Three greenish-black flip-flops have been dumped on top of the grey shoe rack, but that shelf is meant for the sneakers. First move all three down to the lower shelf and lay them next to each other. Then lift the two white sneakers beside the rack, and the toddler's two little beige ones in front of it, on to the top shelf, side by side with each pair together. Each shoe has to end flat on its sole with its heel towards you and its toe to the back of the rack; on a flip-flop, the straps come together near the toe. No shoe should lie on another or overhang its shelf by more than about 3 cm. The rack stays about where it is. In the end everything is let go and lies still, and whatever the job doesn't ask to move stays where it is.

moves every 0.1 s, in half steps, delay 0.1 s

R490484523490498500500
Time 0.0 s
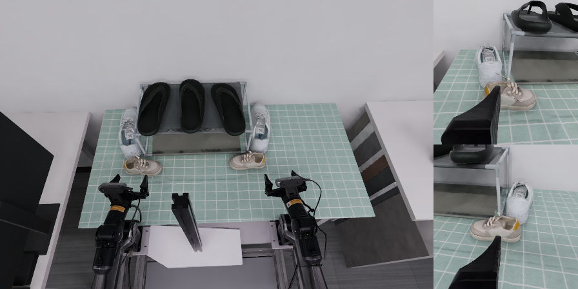C560 R564722345482537591598502518100 L426718342508523597599488494100

R482468545482494499500
R470450565483494501500
R464444573487492500500
R460448575487492500500
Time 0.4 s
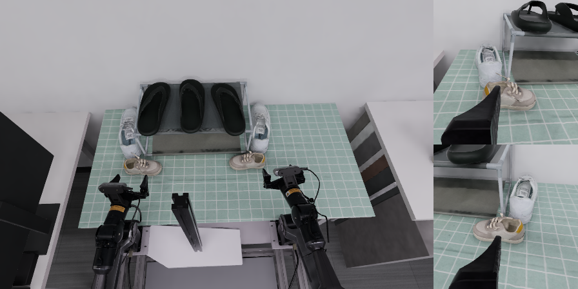C560 R562720350481546587598504520100 L426718342508523597599488494100

R470462552493496501500
R466466548493498501500
R459468551490496500500
R448462560487496500500
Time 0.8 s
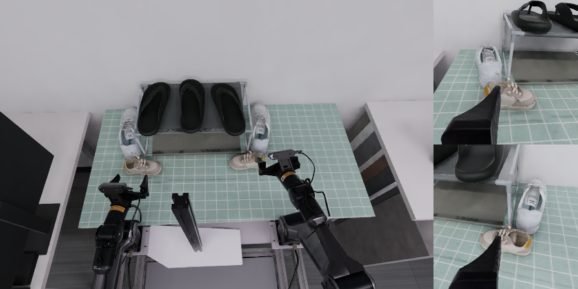C560 R556713361476553581597507524100 L426718342508523597599488494100

R441460558487496500500
R438464550487498500500
R437466546487498500500
R434470543489498499500
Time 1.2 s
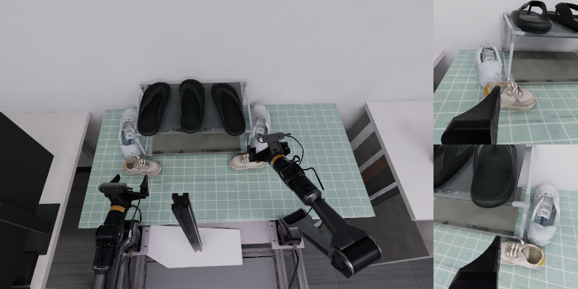C560 R545706370473558577596510526100 L426718342508523597599488494100

R430472538489500499500
R428472535490500498500
R427476530492504496500
R426476529493504495500
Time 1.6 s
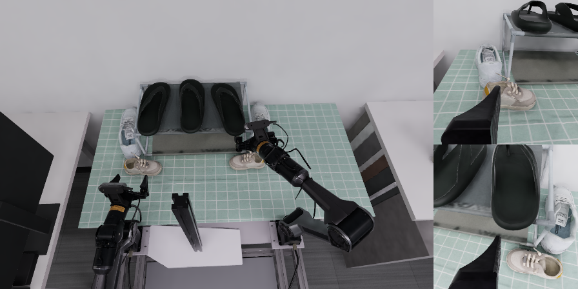C560 R533702377472563572596512526100 L426718342508523597599488494100

R424478527493506495500
R425480524496506495500
R422482521497508497500
R424484520499510496500
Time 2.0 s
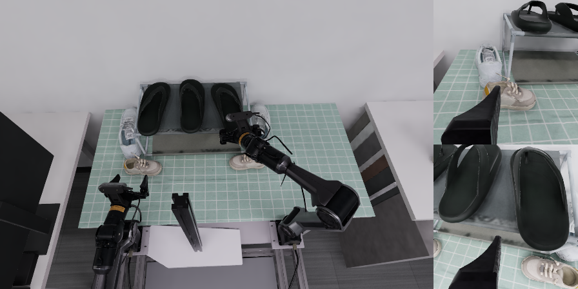C560 R519698381475566571596511524100 L426718342508523597599488494100

R423486519501510494500
R421488517501510494500
R422488514502510496500
R420492513503512495500
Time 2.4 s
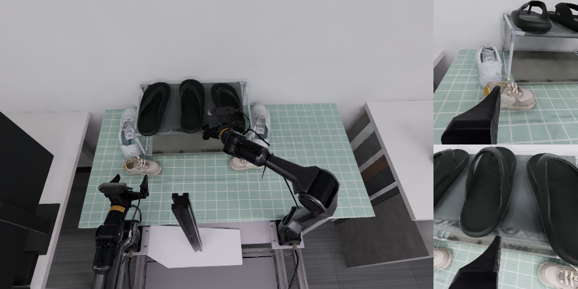C560 R504696384478567571597510520100 L426718342508523597599488494100

R422496511505514493500
R429498511505514493500
R453500509505510496500
R465504510505510496500
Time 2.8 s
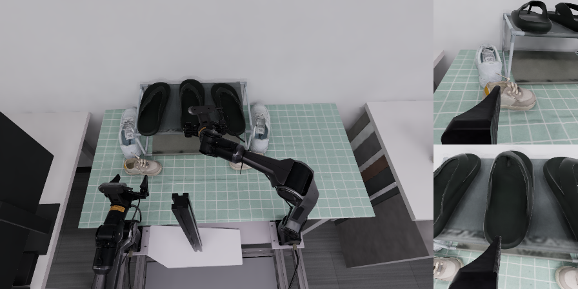C560 R490696385484566573599508515100 L426718342508523597599488494100

R468508511505508496500
R470508511505508493500
R475508507503508495500
R481506508503508495500
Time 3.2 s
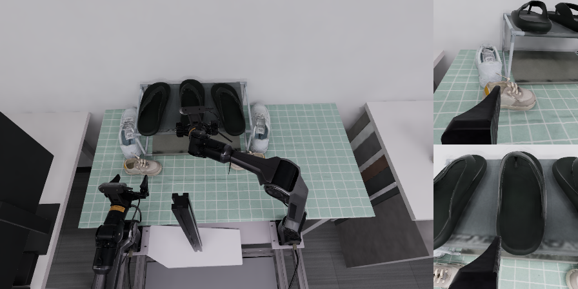C560 R484698387486565575599507512100 L426718342508523597599488494100

R485502507505506496500
R488502507505506496500
R489502506505504496500
R489500506503504497500
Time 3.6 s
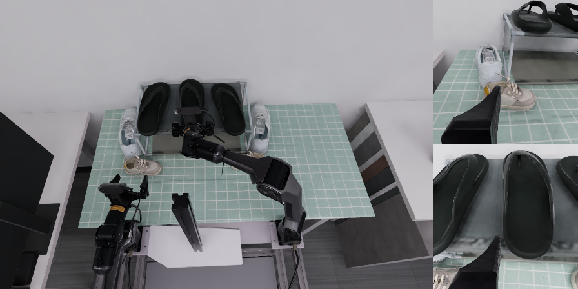C560 R481700387489564576599506510100 L426718342508523597599488494100

R489500506503504497500
R495498504503504497500
hold
R503496500
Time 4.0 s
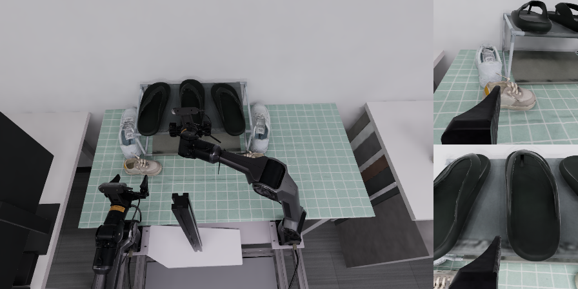C560 R479701388490564576599506509100 L426718342508523597599488494100

R503494500
R501494502
R501496502
hold
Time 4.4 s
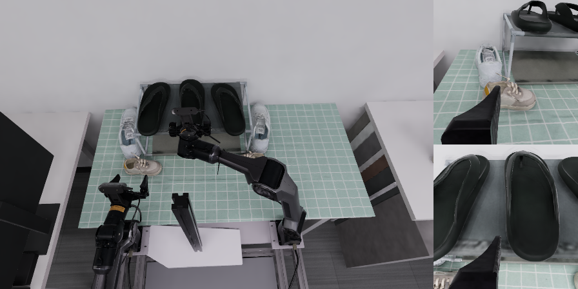C560 R479700388491563577600505508100 L426718342508523597599488494100

hold
hold
hold
R500520516
R501538533500498497500
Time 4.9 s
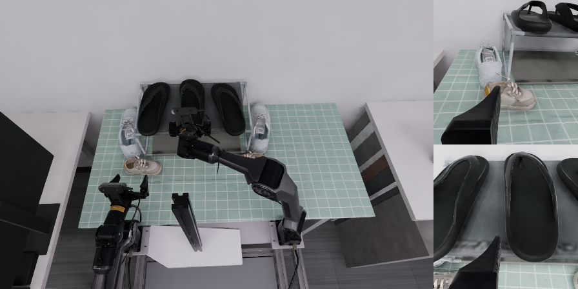C560 R479700388491563577600504507100 L426718342508523597599488494100

R499548544
R500550548
R500536538
R499528531
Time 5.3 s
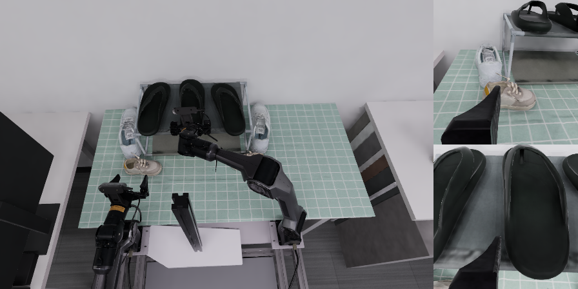C560 R479707394493563577600502507100 L426718342508523597599488494100

R498522530
R499516521
R499510518
R498506517
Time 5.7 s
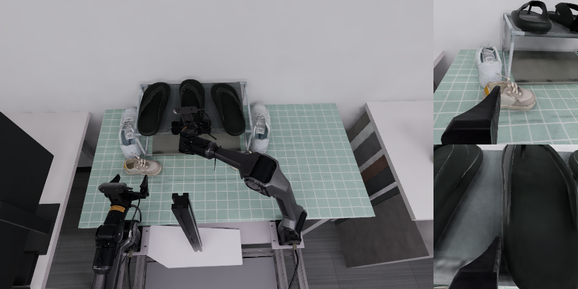C560 R479711397493564577600502508100 L426718342508523597599488494100

R498504514503498503460
R499500511503498503460
R501500507501500502460
R501500507501498502460
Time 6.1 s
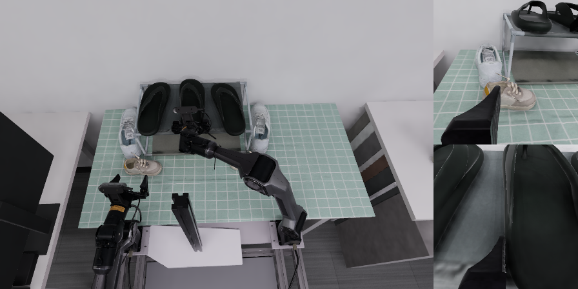C560 R478711398492563577600502508090 L426718342508523597599488494100

R501500507501498502460
R501494504
R503488500
R502478496
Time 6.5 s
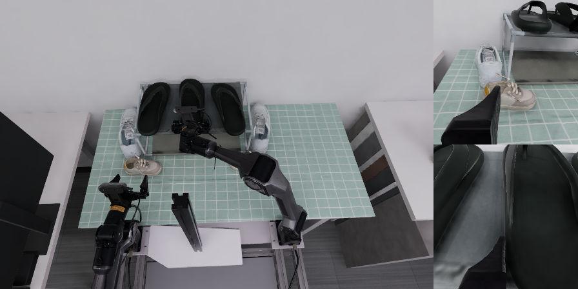C560 R478711399492563577600502508090 L426718342508523597599488494100

R502470493
R502470493
R502472493
R501474494
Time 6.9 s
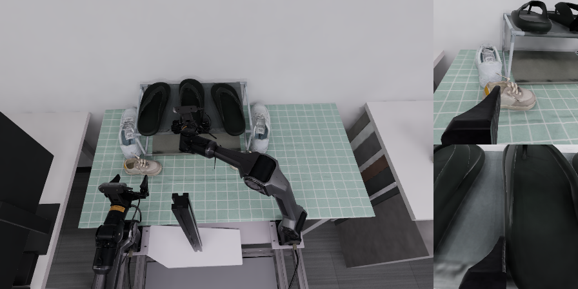C560 R478711398492564577600502509090 L426718342508523597599488494100

R501474494
R502476496
R500476497
R500480497
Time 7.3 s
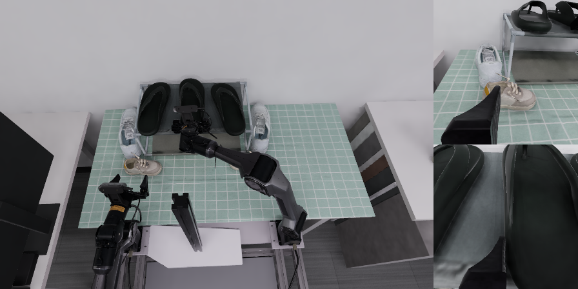C560 R479710398492563577600502509090 L426718342508523597599488494100

R499486498
R499494498
hold
hold
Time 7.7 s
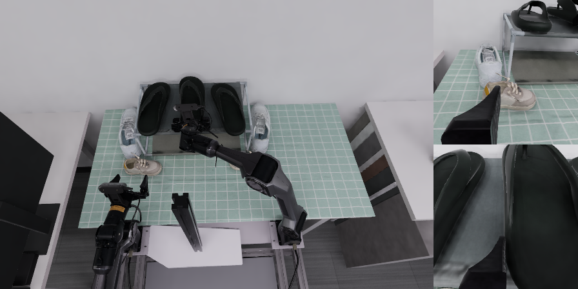C560 R479707398491563577600503509090 L426718342508523597599488494100

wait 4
R503478462498490504490
R506458424496480508490
R506456405495474509490
R500464408494472512490
R498476414496472511490
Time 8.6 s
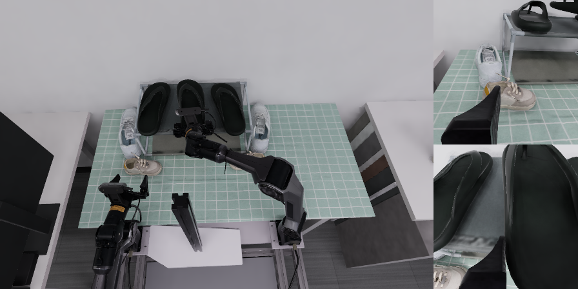C560 R481701389484564575599506515090 L426718342508523597599488494100

R496492441496480508490
R498496440495480507490
R501498430495478507490
R502498416495474509490
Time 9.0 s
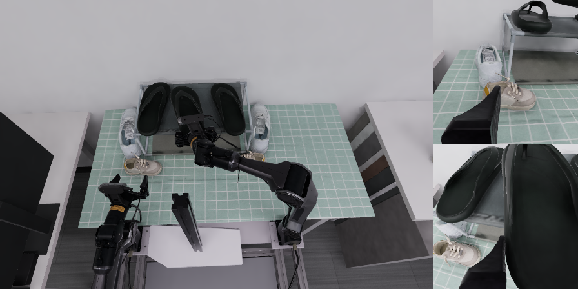C560 R481697377472564572596512527090 L426718342508523597599488494100

R497500436496480508490
R497504436495480509490
R499508429495478509490
R501510415493474511490
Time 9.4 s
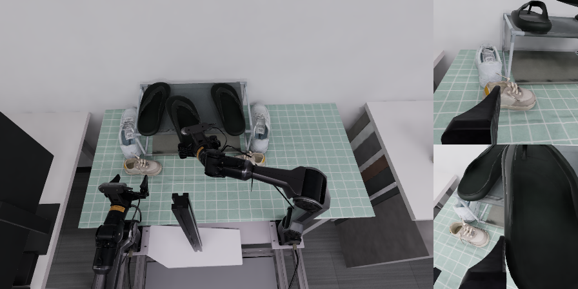C560 R483696364461564566591516538090 L426718342508523597599488494100

R497508436493480508490
R496514434492480509490
R498520427492478509490
R498526414490474510490
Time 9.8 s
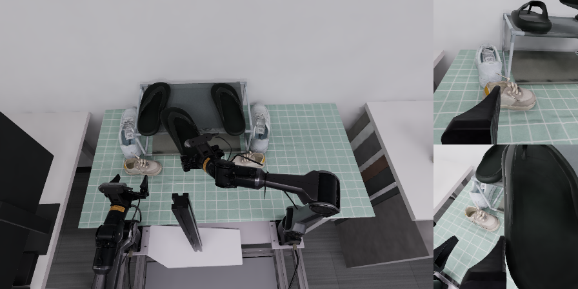C560 R484696352451565559585521548090 L426718342508523597599488494100

R496520434491480508490
R494534441489484506490
R496550441490484503490
R496564434487482503490
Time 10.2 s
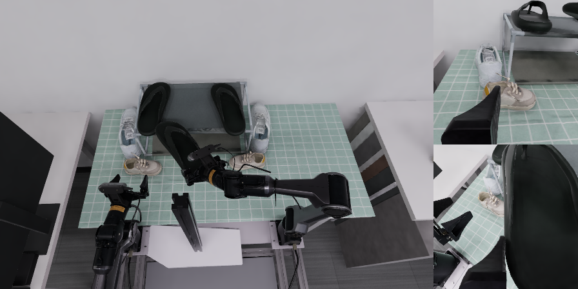C560 R485700341443566550579525556090 L426718342508523597599488494100

R495546453491486502490
R494550487494496499490
R496562514495504497490
R497580525493508495490
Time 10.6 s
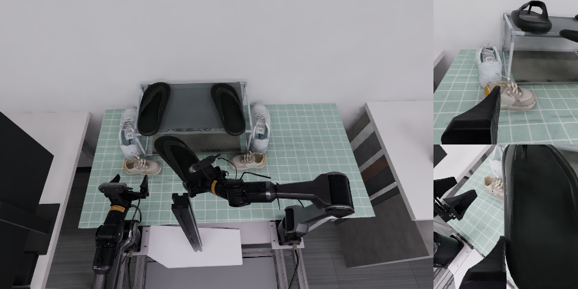C560 R485708335441568544576528559090 L426718342508523597599488494100

R499568521495506494490
R496562534497510493490
R492558550500514490490
R490566564501520489490
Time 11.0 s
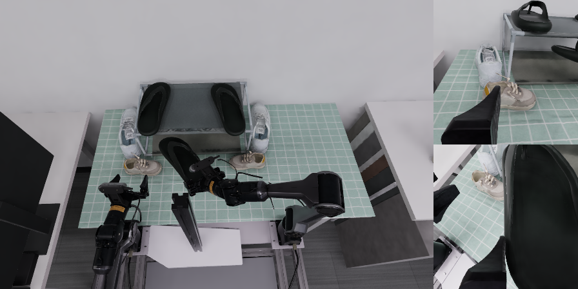C560 R485717338445570545579527555090 L426718342508523597599488494100

R490548549501516494490
R486542552503518495490
R480542562507522492490
R479544570510526490490
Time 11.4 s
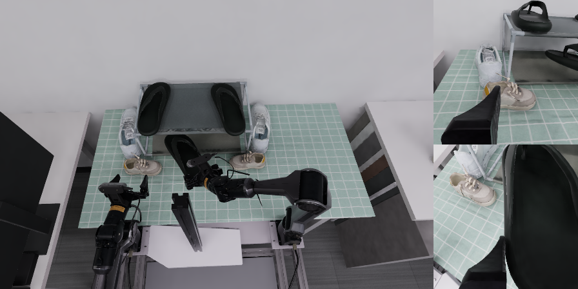C560 R483725348454572552586521547090 L426718342508523597599488494100

R484548577511532488490
R488548581516536487490
R491542572514532489490
R495544573515530490490
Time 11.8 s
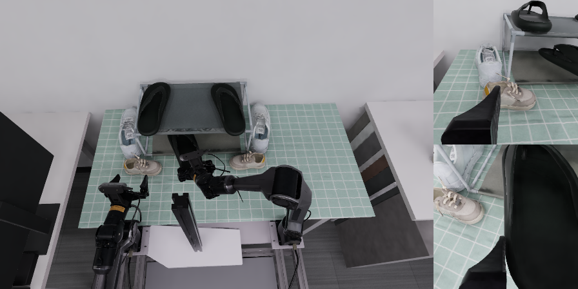C560 R478732359466570562593514535090 L426718342508523597599488494100

R497546577515532490490
R500546577515532490490
R507548579512530493490
R511550581509526492490
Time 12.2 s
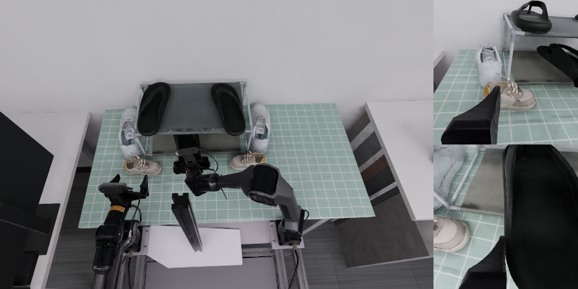C560 R476739370479566572597508521089 L426718342508523597599488494100

R512552585508524494490
R513538564506518495490
R516536562503516495490
R516536562503514495490
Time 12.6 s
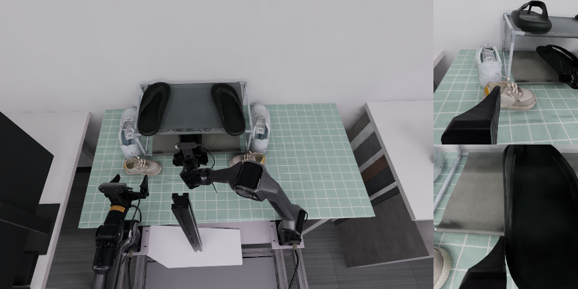C560 R475746381487565575599506512089 L426718342508523597599488494100

R519538565503514495490
R519532546502510496490
R518528539501508494490
R513524536502506496490
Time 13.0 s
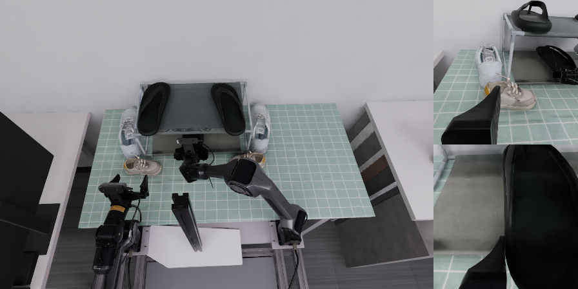C560 R476750389492564576600506506089 L426718342508523597599488494100

R512524534502506496490
R514524530502506496490
R512520524
R510518522
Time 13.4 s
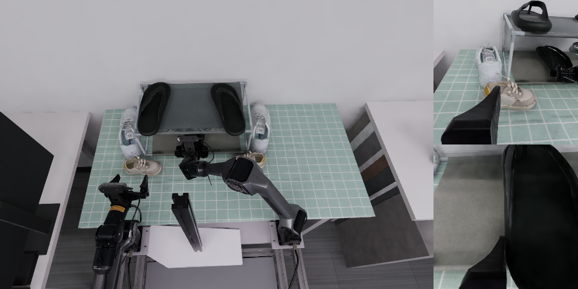C560 R476752393494564577600505504089 L426718342508523597599488494100

R510518522
R510520522
R510522522
R509518518
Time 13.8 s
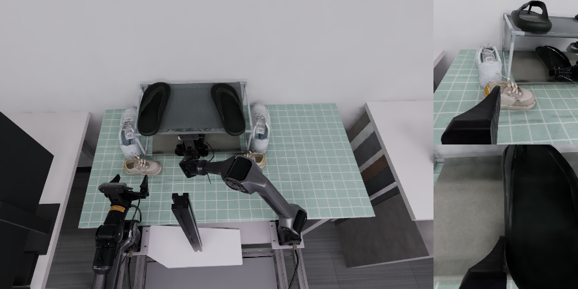C560 R477754396495563577600505503089 L426718342508523597599488494100

R507514512
R509512508
R508510507
R509512505
